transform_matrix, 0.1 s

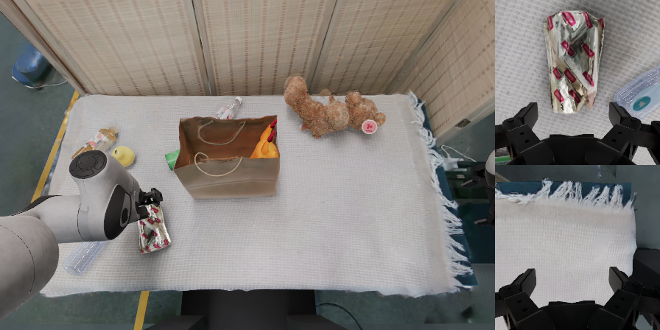R 379 -557 265, -2 1 -100, -100 2 2, 85. L 417 311 93, -2 5 -100, -32 94 5, 85. Camera 215 -15 892, 39 0 -92, -1 -100 0
right matrix: -0.018 -1.000 -0.020 0.379 -1.000 0.018 0.010 -0.557 -0.009 0.020 -1.000 0.265; gripper: 0.085
left matrix: -0.946 -0.324 -0.022 0.417 -0.324 0.945 0.047 0.311 0.005 0.052 -0.999 0.093; gripper: 0.085

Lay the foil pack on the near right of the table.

right matrix: -0.011 -1.000 -0.001 0.374 -1.000 0.011 0.002 -0.549 -0.002 0.001 -1.000 0.265
left matrix: -0.946 -0.325 -0.020 0.417 -0.326 0.944 0.046 0.311 0.004 0.050 -0.999 0.093
